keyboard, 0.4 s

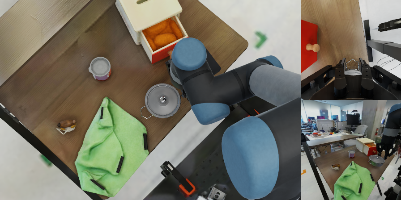R 89 1372 379, 0 100 0, 57 0 -82, 32. Camera 1438, 0 97 24, 100 0 0

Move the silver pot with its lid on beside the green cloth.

> f22 x32
